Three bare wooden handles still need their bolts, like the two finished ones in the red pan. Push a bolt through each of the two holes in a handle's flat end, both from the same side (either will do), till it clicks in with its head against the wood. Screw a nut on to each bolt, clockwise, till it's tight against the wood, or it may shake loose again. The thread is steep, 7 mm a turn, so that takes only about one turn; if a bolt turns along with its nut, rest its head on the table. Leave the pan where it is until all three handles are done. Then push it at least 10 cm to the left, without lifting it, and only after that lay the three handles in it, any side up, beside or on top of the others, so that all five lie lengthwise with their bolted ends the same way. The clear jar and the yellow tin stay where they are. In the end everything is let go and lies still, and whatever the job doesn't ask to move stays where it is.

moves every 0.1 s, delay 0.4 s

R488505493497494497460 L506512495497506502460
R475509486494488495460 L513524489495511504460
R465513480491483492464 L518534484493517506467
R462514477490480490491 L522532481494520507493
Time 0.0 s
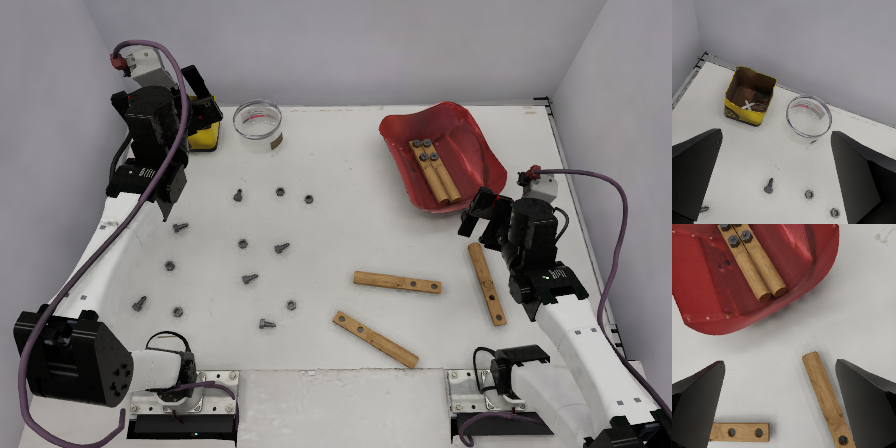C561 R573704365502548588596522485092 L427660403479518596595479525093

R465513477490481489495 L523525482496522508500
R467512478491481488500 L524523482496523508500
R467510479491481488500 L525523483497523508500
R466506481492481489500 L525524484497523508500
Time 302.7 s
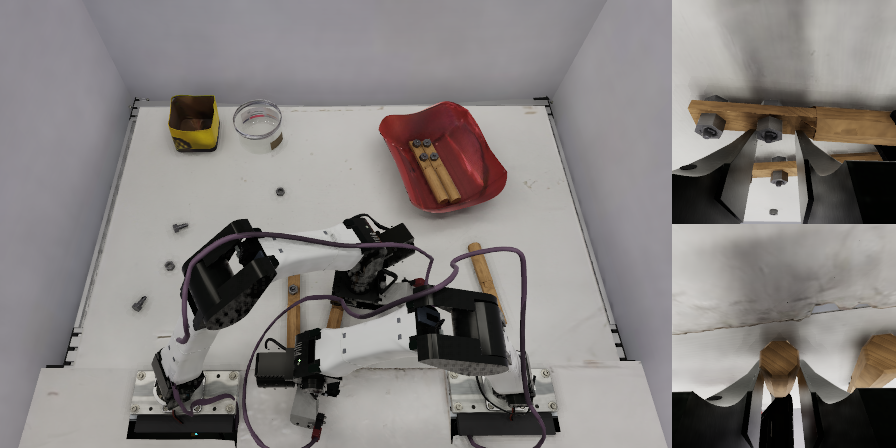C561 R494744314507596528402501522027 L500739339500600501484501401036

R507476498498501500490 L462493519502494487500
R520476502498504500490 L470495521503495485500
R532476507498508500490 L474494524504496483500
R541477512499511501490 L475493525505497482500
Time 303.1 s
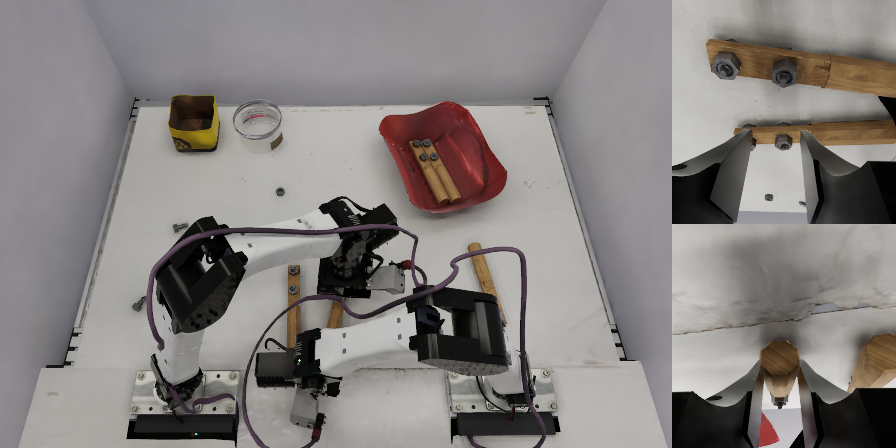C561 R494744314507596528402501522027 L489731342504600502492502400043

R543478517501514502490 L474493525506497482500
R540479519502514503490 L474493525506497483500
R537479519504513504490 L475493525507497483500
R530484518505511505490 L474494525507498483500
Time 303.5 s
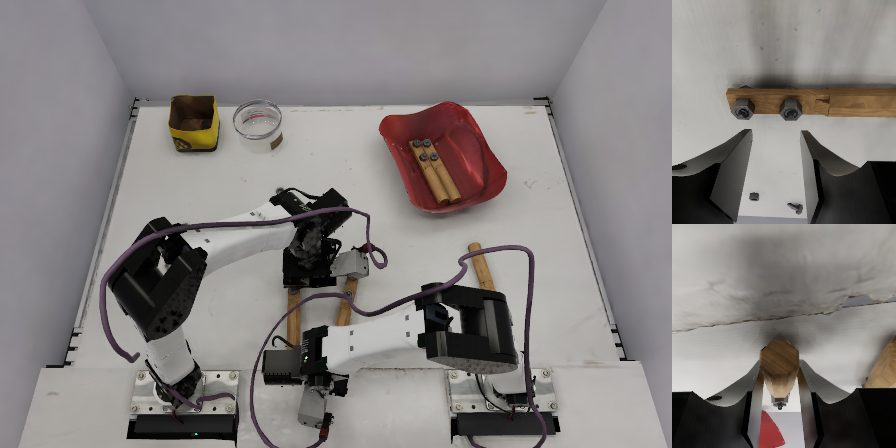C561 R502743315511596524403505525027 L475733347512599502503502400043

R524489517506510505490 L473494525507498483500
R510497514506506506490 L473494525507498484500
R500502513506504506490 L473493526507499484500
R493499510506503507490 L473494526508499484500
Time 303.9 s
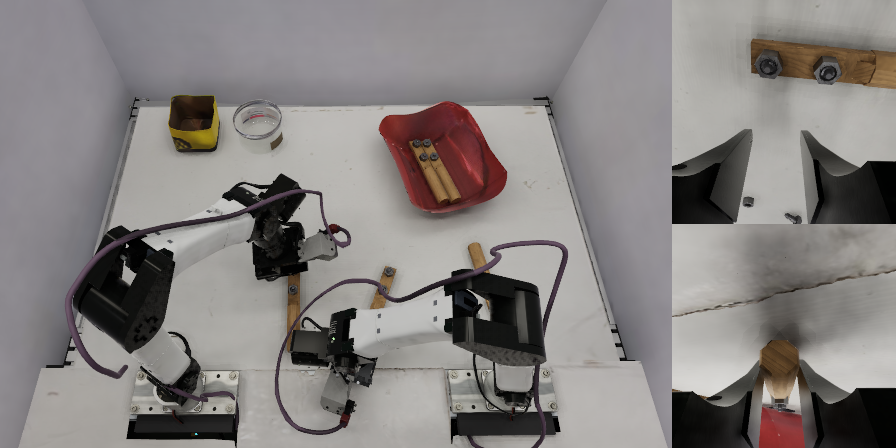C561 R517743318517597519408509537027 L462733352522597506514503401043

R494499509505503505490 L472494525508499484500
R494498509505503505490 L472493525508499484500
R494498509505502505490 L472493525509499485500
R494498509505502505490 L472494525509499485500
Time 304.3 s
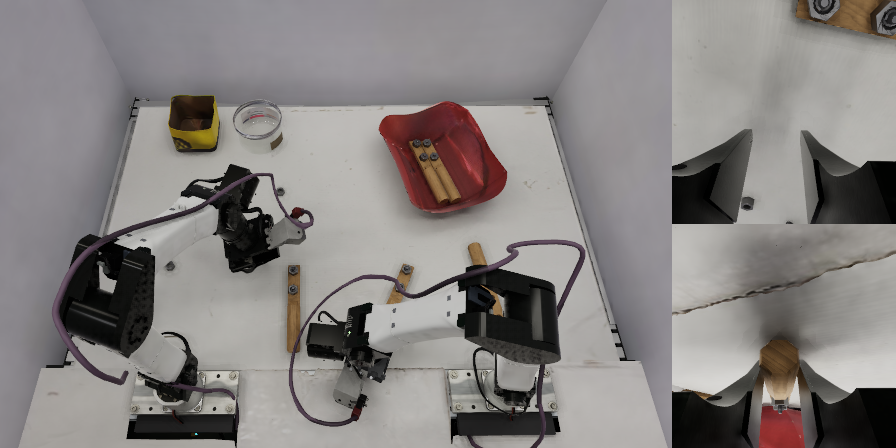C561 R521744320517596520409508540027 L449734358531594510523503403043

R494498509505502505490 L472495526508499485500
R494498509505502504490 L471496528508499485500
R494498509505502504490 L470493531509499486500
R494498509505502504490 L470490533510498486500
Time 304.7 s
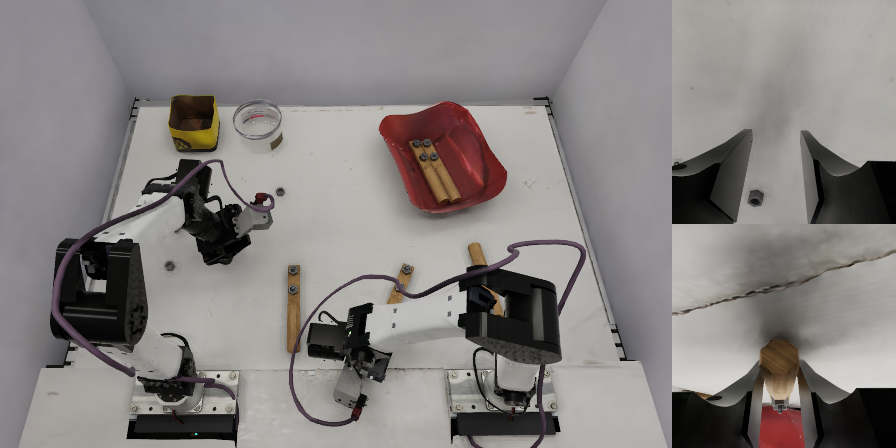C561 R521744320517596520409508540027 L437734363540590516533503405043

R494498509505502504490 L469489531510498486500
R494498509505502504490 L469490529509498486500
R494498509505502504490 L470491526508498486500
R494498509505502504490 L482490520507500488500
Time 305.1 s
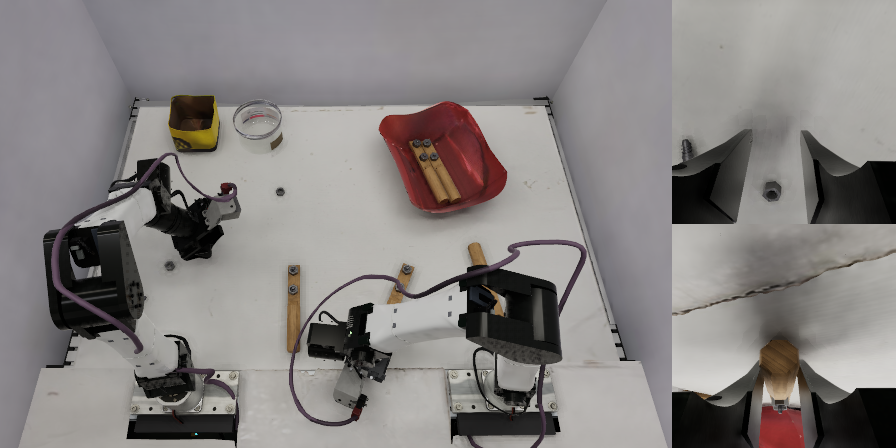C561 R521744320517596520409508540027 L424736369547585522540501409043

R494498509505502504490 L486490517507500489500
R494498509505502504490 L489489515506500490500
R494498509504502504490 L487489516506500491500
R494498509504502504490 L486490516506499491500
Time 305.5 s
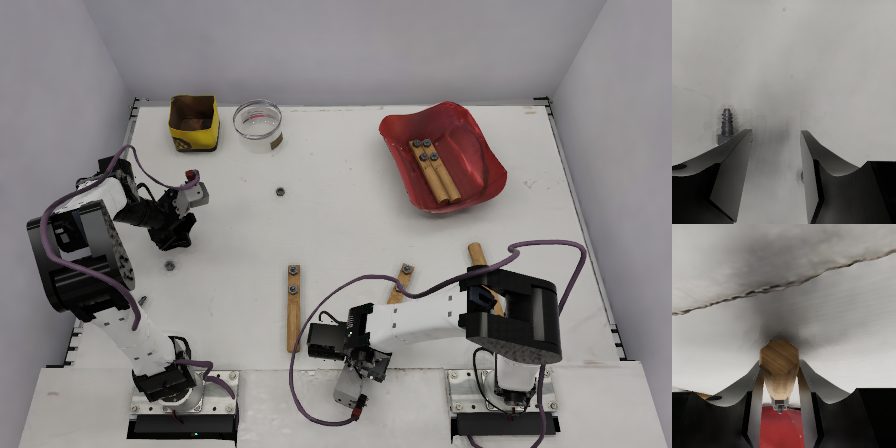C561 R521744320517596520409508540027 L412737375553580529547500412043

R494498509505502504490 L493490512506500493500
R494498509505502504490 L498493510506501493500
R494498509505502504490 L500494509505501494500
R494498509504502504490 L499497510505501495500
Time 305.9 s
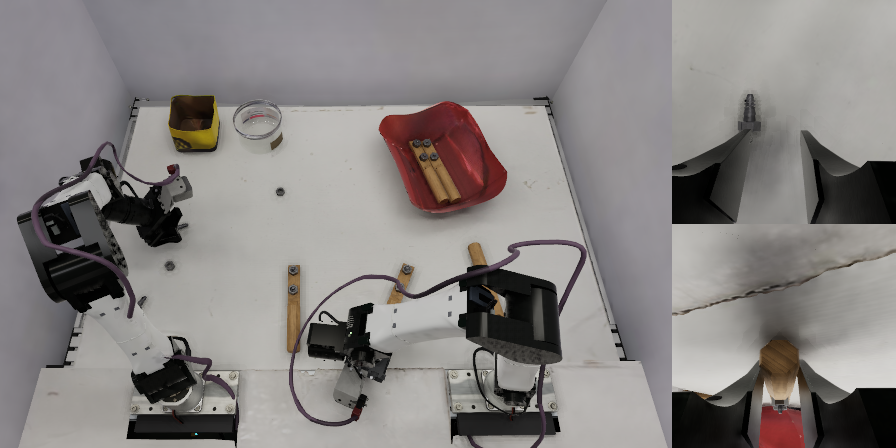C561 R521744320517596520409508540027 L407737378557576531550498413043

R494498509504502504490 L498498510505501495500
R494498509505502504490 L497497511506501496500
R494498509505502504490 L496497512507501496500
R494498509504502504490 L497494513507501497500
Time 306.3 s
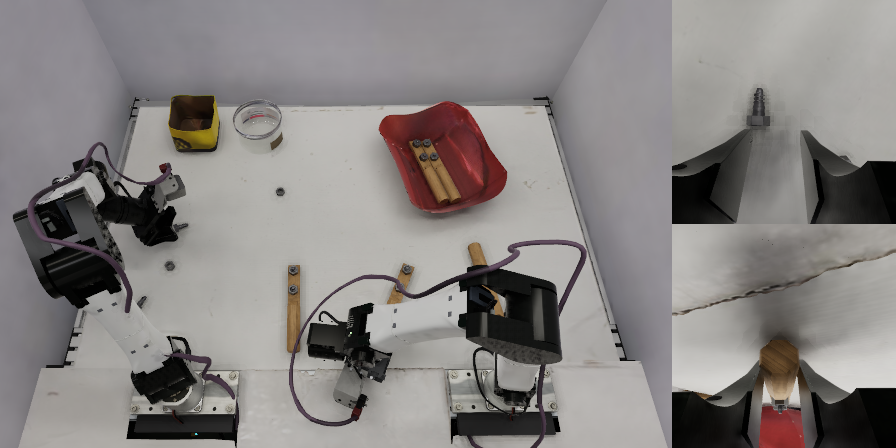C561 R521744320517596520409508540027 L406739378558575531550497414043

R494498509504502504490 L497492514508501497500
R494498509504502504490 L498490514508501497500
R494498509505502504490 L498489514508501498500
R494498509505502504490 L498489514508501498500
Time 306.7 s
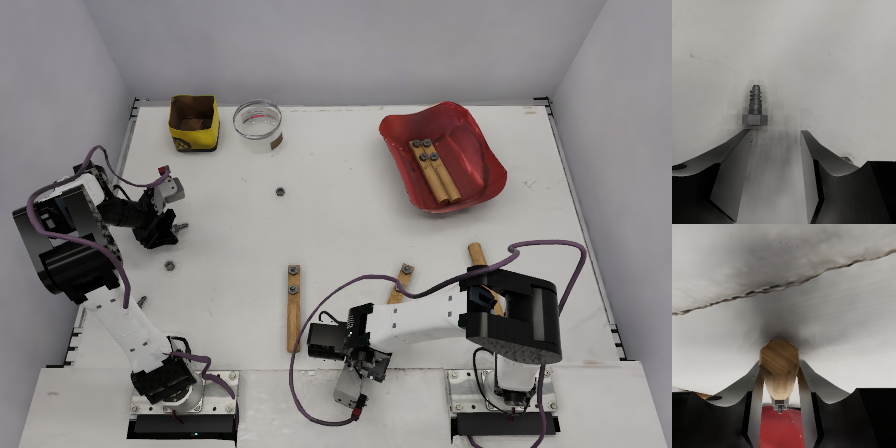C561 R521744320517596520409508540027 L405741377560575530550495414043

R494498509505502504490 L498490514508501498500
R494498509504502504490 L498491512507501498500
R494498509504502504490 L499494508505500498500
R494498509504502504490 L501497504
R494498509504502504490
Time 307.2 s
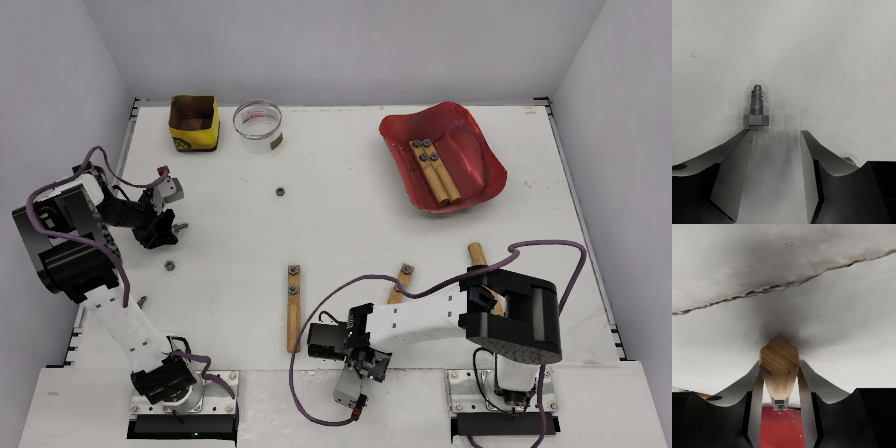C561 R521744320517596520409508540027 L405740379560573532550497413043

R494498509504502504490
R494498509505502504490
R494498509505502504490
R494498509504502504490 L501501498
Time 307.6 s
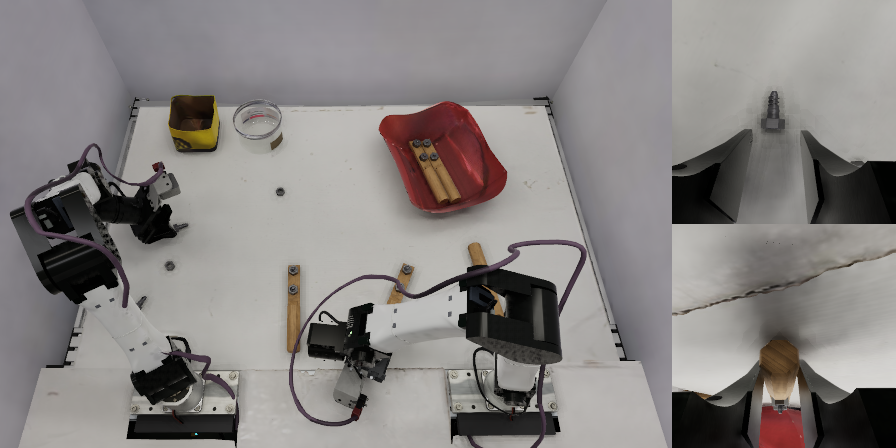C561 R521744320517596520409508540027 L405738381561571535550500413043

R494498509504502504490 L501501498
R494498509504502504490 L500501498
R494498509504502504490 L500501498
R494498509504502504490
R494498509504502504490
R494498509505502504490
R494498509505502504490 L500501498
R494498509504502504490
R494498509504502504490
R494498509504502504490
R494498509504502504490
R494498509504502504522
R494498509505502504522
R494498509504502504520
R494494508505502504500
R494492507505501503500
R496492506504501502500
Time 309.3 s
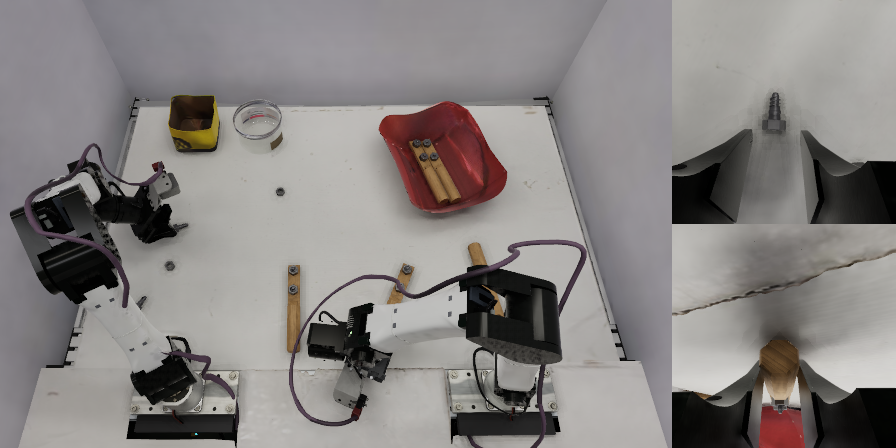C561 R520745320516597520409506541045 L405738381562570536550500413043

R497492505504500502500
R498478503503500502500
R499464501
R504454499501501502500
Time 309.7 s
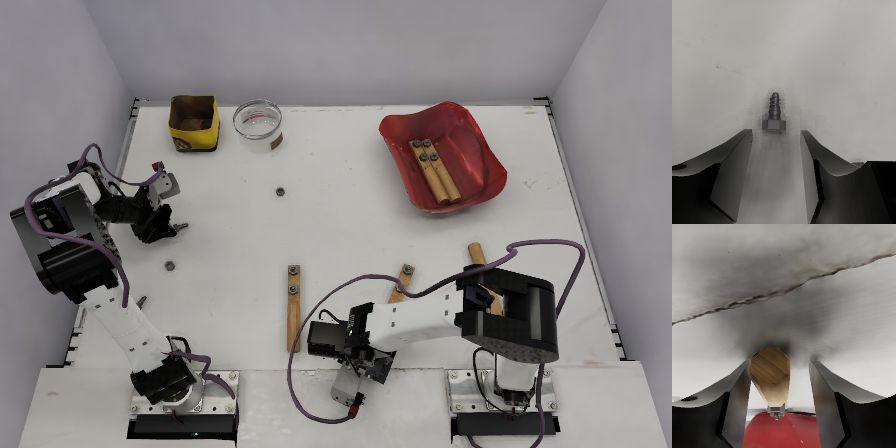C561 R520746321514597521410504542047 L405738381562570536550500413043

R508451499500503501500
R516464501500511501500
R523477501499518500500
R527489503499524501500
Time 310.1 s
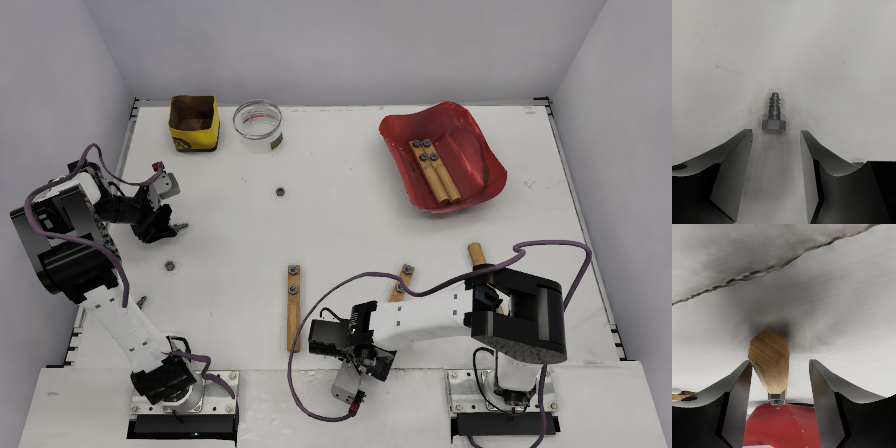C561 R520739322512597523410501543047 L405738381562570535550500413043

R527494502499527503500
R526496501499528505500
R527498500499528505500
R529501498498529505500
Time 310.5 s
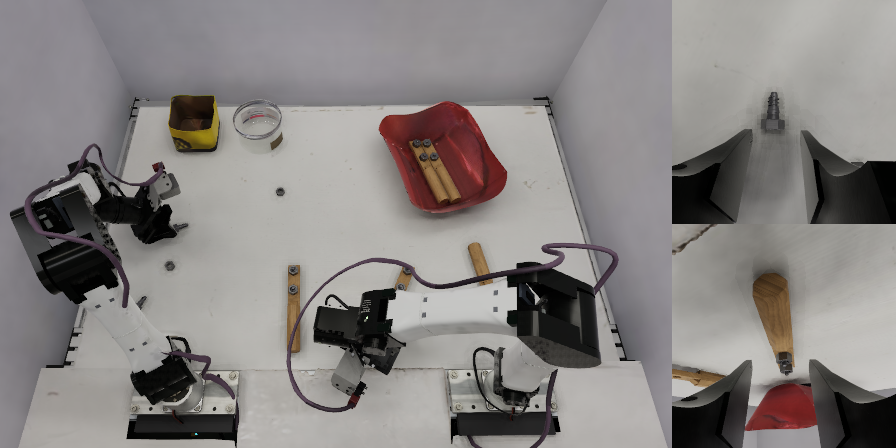C561 R524731323512597523416498555047 L405739381561571535550500413043

R529503498498529504500
R528503497498529505500
R526503497498528505500
R525503497498528506500
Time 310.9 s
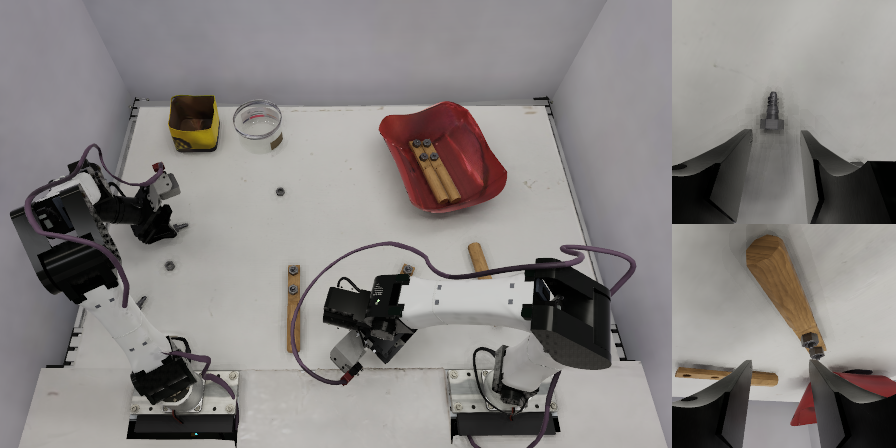C561 R530729326512597522435491575047 L405739381561571535550500413043

R524503498498528506500
R524503498498528506500
R523503498498528507500
R522503498498528507500
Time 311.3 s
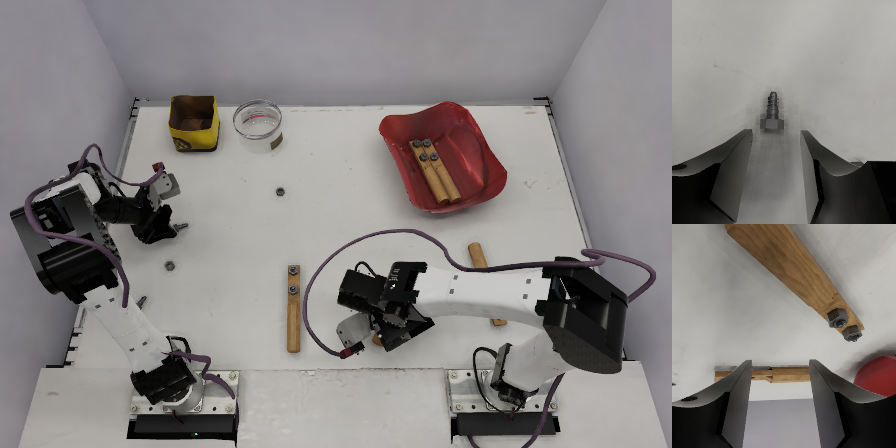C561 R538729328512597519459488591047 L405739381561571535550500413043

R521503498498528507500
R520503499498527507500
R520504498498527507500
R520504498499527507500
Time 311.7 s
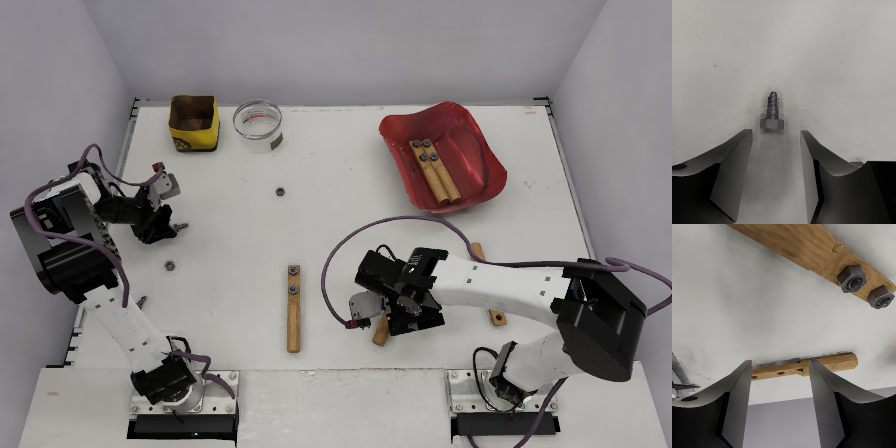C561 R546729330512598516488485598047 L405739381561571535550500413043

R519504498499527508500
R519504499499526508500
R518504500499526508500
R517504501499526508500
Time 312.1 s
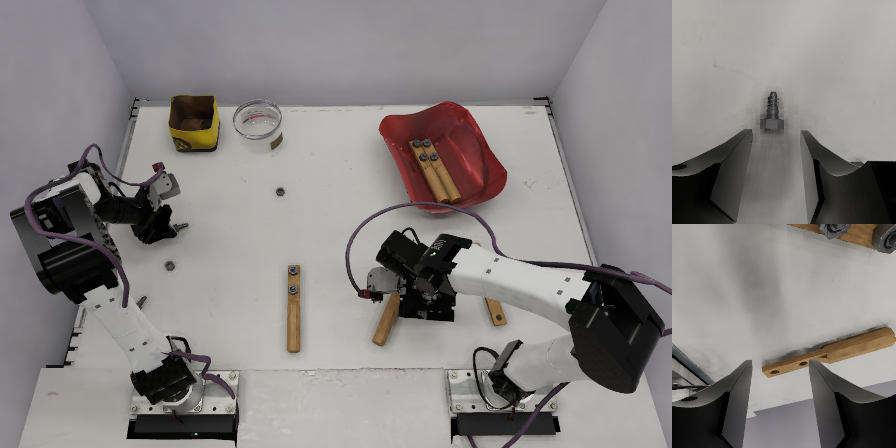C561 R554729331511598514517484597047 L405739381561571535550500413043

R515504501499526509500
R515504501500526509500
R515504501500526509500
R514504502500525509500
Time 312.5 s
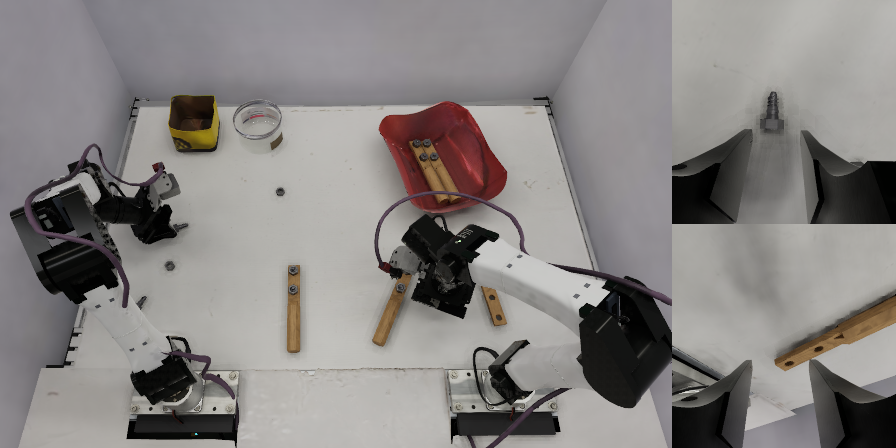C561 R562729333509599512545485588047 L405739381561571535550500413043

R514504503500525509500
R514505504501525509500
R514504504501525509500
R514504504501525509500
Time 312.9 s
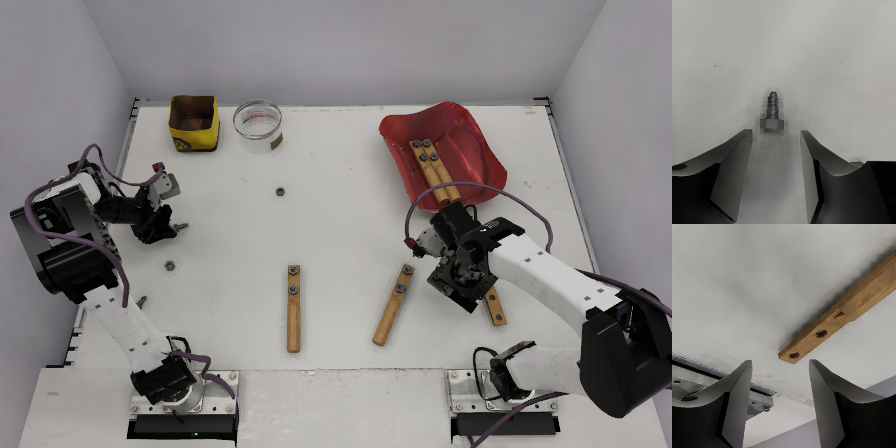C561 R569729334507599511569488571047 L405739381561571535550500413043

R513503505502525509500
R512503506502524509500
R509503506502522509500
R506503507502517508500
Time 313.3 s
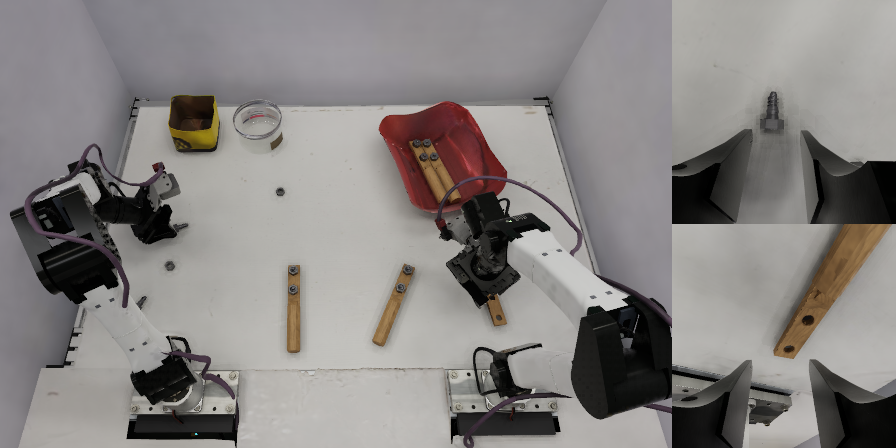C561 R576729335504599510587492548047 L405739381561571535550500413043

R501506506502511507500
R498509506501506506500
R496511506501503505500
R497514504500502504500
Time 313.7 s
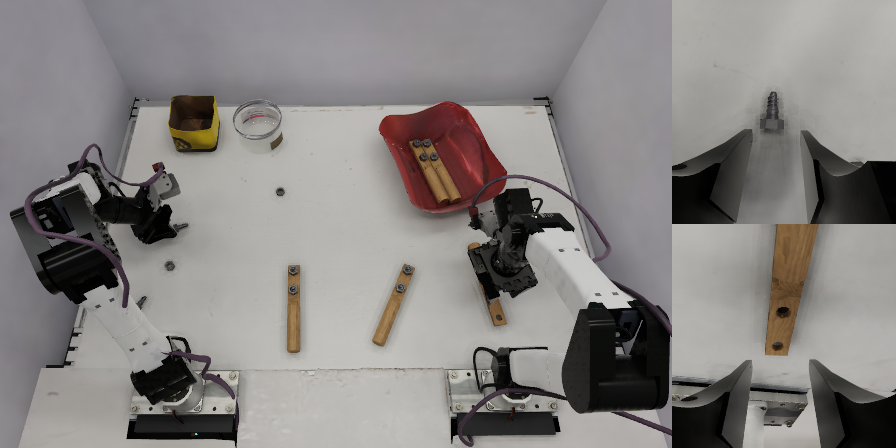C561 R582730335502599511597496524047 L405739381561571535550500413043

R497515502500502504500
R497513502500502504500
R497510503500501504500
R496507503500500503500
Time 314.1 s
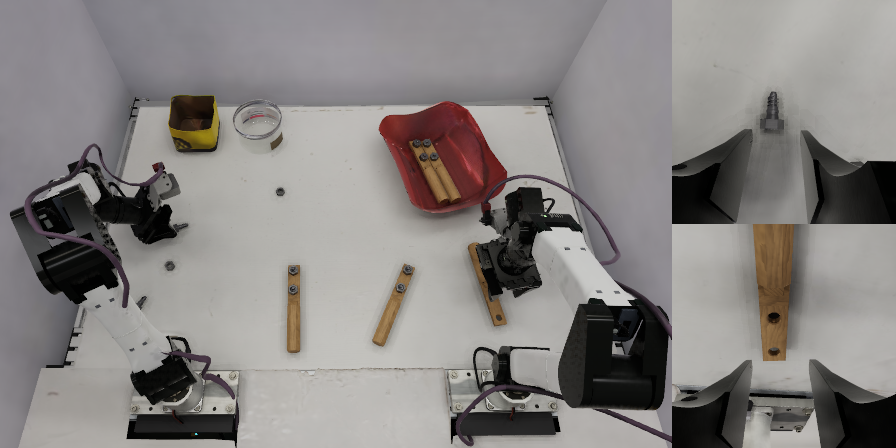C561 R583731336500599512598498519047 L405739381561571535550500413043

R495506502500500503500
R495505501500499503500
R495505501500499503500
R495504500
